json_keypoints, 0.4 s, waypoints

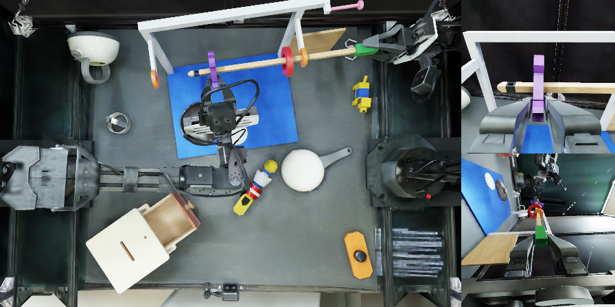R 271 -288 226, -14 99 1, 1 0 100, 20. L 197 29 219, 97 15 -18, 15 -99 0, 12. Camera 3 -10 870, 6 1 -100, 0 -100 -1
{"right": {"points": [288.1, -406.6, 225.3, 270.7, -287.7, 206.0, 271.1, -287.9, 246.0]}, "left": {"points": [80.2, 11.0, 239.8, 199.3, 13.1, 218.7, 194.6, 44.4, 218.8]}}

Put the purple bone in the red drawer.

{"right": {"points": [288.1, -406.7, 225.1, 270.7, -287.9, 211.9, 271.1, -288.0, 239.3]}, "left": {"points": [54.7, 94.0, 232.2, 173.0, 101.2, 211.2, 170.2, 121.0, 211.7]}}
